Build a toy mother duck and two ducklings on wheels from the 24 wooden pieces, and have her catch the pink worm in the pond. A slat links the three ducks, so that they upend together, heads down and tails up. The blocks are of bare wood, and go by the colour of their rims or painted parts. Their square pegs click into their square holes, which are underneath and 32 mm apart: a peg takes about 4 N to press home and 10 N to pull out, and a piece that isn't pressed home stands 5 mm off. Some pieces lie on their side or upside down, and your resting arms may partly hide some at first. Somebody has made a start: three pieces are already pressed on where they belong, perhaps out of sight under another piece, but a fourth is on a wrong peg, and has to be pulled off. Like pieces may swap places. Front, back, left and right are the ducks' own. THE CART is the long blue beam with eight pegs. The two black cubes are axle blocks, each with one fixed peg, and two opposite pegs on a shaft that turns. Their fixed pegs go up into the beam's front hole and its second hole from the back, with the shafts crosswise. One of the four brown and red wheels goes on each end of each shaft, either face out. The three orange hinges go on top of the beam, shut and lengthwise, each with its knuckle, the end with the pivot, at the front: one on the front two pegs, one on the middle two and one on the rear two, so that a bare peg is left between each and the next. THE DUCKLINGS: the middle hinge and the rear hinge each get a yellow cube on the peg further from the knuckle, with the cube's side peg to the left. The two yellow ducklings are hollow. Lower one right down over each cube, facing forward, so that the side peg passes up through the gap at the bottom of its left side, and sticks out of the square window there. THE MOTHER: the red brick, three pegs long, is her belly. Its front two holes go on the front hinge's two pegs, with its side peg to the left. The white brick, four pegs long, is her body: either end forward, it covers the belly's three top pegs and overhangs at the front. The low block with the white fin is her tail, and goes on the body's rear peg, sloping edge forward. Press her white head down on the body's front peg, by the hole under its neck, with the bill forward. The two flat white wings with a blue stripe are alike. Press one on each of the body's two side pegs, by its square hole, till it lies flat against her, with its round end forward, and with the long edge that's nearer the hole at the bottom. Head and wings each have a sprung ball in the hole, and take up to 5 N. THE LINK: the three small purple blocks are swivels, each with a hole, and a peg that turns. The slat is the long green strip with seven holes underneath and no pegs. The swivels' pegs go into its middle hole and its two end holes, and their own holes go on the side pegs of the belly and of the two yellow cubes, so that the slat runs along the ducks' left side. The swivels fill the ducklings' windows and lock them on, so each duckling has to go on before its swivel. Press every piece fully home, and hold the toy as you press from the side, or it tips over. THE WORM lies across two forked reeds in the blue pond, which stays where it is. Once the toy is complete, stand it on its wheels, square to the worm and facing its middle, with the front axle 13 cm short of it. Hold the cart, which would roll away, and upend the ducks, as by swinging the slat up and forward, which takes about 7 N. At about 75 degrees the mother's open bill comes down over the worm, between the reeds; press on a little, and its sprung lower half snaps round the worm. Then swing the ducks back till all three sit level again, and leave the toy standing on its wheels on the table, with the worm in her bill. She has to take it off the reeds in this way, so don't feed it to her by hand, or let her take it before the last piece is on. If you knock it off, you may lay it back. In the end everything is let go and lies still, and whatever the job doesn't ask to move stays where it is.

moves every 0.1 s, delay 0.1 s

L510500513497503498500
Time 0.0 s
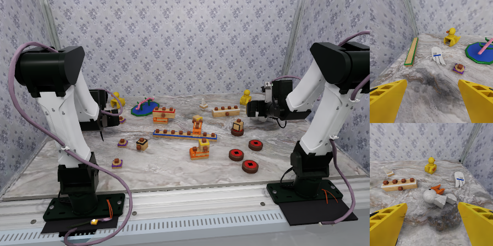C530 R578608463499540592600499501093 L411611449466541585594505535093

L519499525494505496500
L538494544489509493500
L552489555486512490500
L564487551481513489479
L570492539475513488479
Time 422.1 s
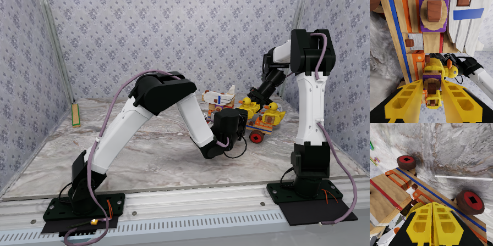C530 R559609451441578479580555477000 L551604438546499589499400500030

R499500496 L501487501502499495490
R498500496 L501487501502499496490
R498500496 L501487501502499496490
R498500496 L501487501502499496490
R498500496 L501487501502499496490
R498500496 L501487501502499496490
R498500496 L501487501502499496490
R498500496 L501487501502499496490
R498500496 L498493496501499498490
R498500496 L495498491499498500490
R498500496 L495498491
R498500497 L495498492
R498500499 L496497496
R498500499 L498497499
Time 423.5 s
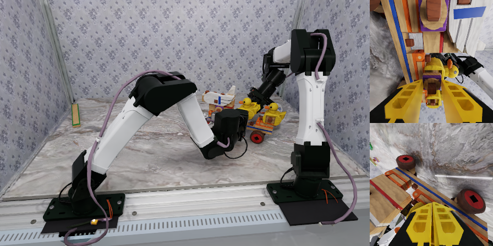C530 R559609450441578479581554476000 L552604437546499589499400500030

R498500499 L498497499
R498500499 L498497499
R498500499 L498497499
R498500499 L498497499
R498500499 L498497499
R498500499 L498497499
R498500499 L498497499
R498500499 L498497499
L498497499
L499496499
L499495499
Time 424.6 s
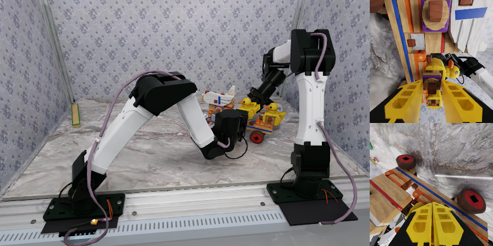C530 R559608450441578478581554477000 L551605437545500589499400501030

L499495499
L499496499
L500496499
L500496500
L500496500
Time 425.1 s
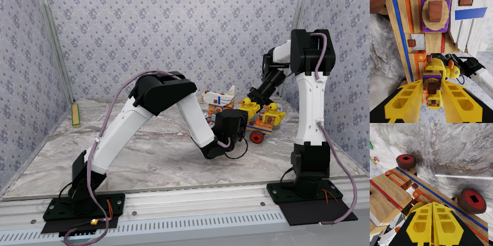C530 R559608450441578478580555476000 L551605437545501589500400501030

L500496500
L500496499
L500496499
L500496499
L500496500
L500496500
L500497500
L500497500
L500498500
hold
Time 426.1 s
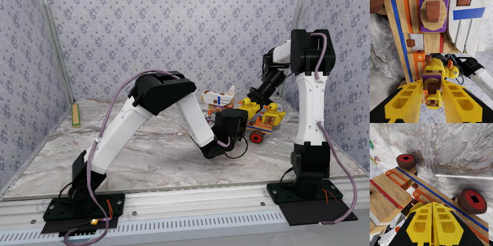C530 R559608450440577478580555476000 L551604437545501589499400501030

hold
R502501502
R502501504
R502501504
R502501504
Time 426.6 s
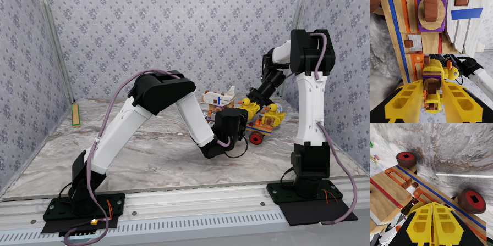C530 R558608449440577477580555476000 L551603437545500589499400501030

R502501504 L501502499501501500490
R502501504 L503503499501502500490
R502501504 L504504498501503500490
R502501504 L505505498501504500490
R502501504 L506505497501504501490
R502501504 L507506496501505501490
R502501504 L507506496501504501490
R502501504 L507506496501504501490
R502501504 L506506496501504501490
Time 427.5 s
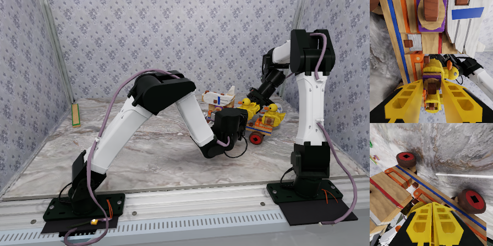C530 R558608449440577477580555476000 L551603437546500589499400501030

R502501504 L506506496501504501490
R502501504 L506506496501504501490
R502501504 L505506497501503501490
R501501504 L504506497
R501501503 L503506498
R500500503 L502506499
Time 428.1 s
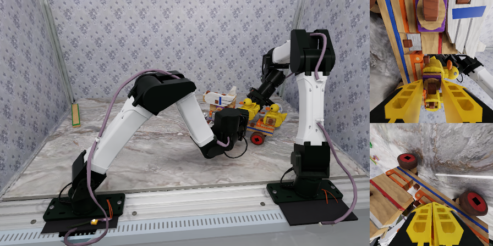C530 R558608449441577477580555476000 L552603436548499588499400500030

L502506499
L502506499
L502505499
L501505500
L501505500
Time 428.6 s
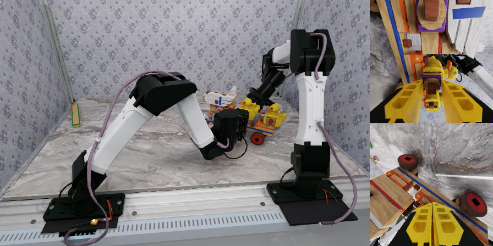C530 R559609450441577478580555477000 L552603436548498588498400499030

L501505500
L501505500
L501505501
L501505501
L501504500
L501504500
L501504500
L500504501
L500504501
